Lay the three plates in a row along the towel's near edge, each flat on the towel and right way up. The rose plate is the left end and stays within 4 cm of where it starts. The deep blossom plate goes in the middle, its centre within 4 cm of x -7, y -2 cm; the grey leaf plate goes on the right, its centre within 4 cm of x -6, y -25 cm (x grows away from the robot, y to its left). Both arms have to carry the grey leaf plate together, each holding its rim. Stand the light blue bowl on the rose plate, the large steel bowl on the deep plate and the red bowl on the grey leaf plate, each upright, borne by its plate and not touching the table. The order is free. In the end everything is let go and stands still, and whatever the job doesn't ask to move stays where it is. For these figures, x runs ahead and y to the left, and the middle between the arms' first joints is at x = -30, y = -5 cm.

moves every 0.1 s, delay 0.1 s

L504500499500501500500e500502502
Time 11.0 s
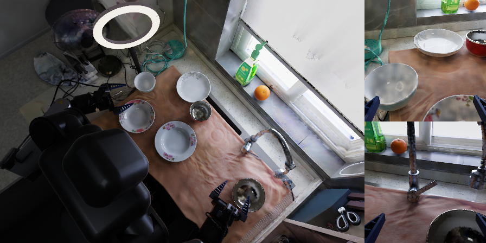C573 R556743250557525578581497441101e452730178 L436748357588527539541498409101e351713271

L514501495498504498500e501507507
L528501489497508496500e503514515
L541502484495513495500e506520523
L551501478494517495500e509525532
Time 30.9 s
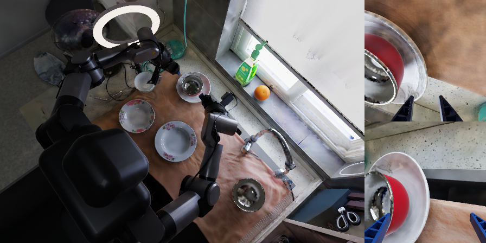C573 R531767357495574567563554445078e515715249 L493764394538592501428529562027e406700363

R495510511500499501460 L508513500
R496508509500500501471 L507511500
R496508509501500500486e500492507 L507511500
R497509510e500491509 L507512500e507500499
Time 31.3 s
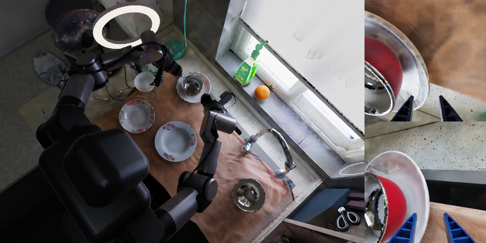C573 R529771361494574567563555445029e513714253 L496769394538592501428530562027e410702362

R500509507 L506511499e506499500
R498508508 L505512499
R496508511 L506513500
R497507508 L504511499
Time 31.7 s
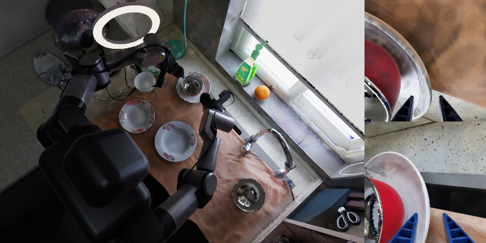C573 R530775364495574567564554445027e512711256 L498773394538592501428530562027e413702361

R497504507 L503507499
R498503507 L504507499
R498502505500500501473e499491508 L503505499500501500472
R498499503500500501473 L501502499500501500472
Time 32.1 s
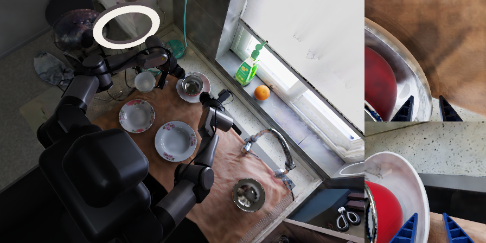C573 R529777366494574567563555445021e509709261 L500776394538592501428529563021e415704361

R501500500500500499486 L500500500500500500485
R500499501500500500494 L500500499501500500493
R500498501501500500494 L500501499501500500493
R499498501501500500494 L500501500500500500493
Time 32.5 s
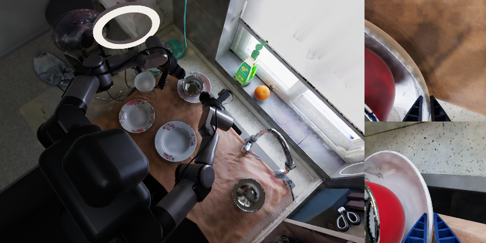C573 R529777366495574567563554445007e510707261 L500776394539592501428529563008e415704360

R497495502 L499498501
R498491502 L499494501
R499484502 L499487500
R499479501 L499481500
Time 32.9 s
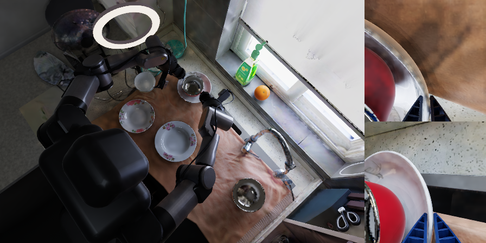C573 R529776366495574567563554444007e511708260 L500775393539592500428530563007e414703361

R499476497 L500478495
R499475492 L501478491
R499484495e513497489 L500487494
R499493500e507495497 L500496499
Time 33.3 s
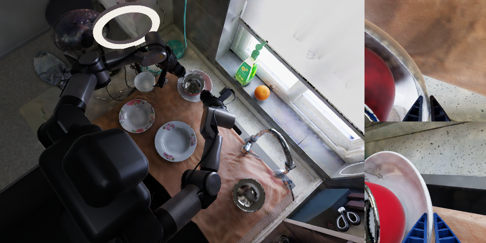C573 R529768364495574567563554444007e516708255 L500767391539592500428530563007e413700362

R499497502
R499497502
R499497502
R499497502
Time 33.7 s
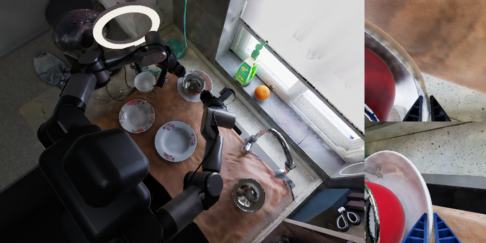C573 R529767363495574567563554445007e517707254 L500766391539592500428530563007e412700362

R499497502
R499498502
R499496496 L500498495
R499494490 L500496490
R498495486500501500494 L500496486500502501493
R497496486 L500497486
R498496486 L500497486
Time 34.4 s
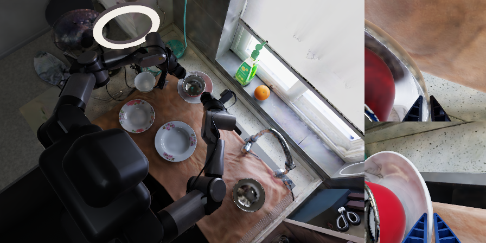C573 R530765360496574567563554444007e520708250 L501764388539592501428530563008e412700363

R498496486500501500494 L500497486500502500492
R498497488 L500498488e495493503
R498499487 L500499488e496492503
R498500486500501500494 L500500486500502501492
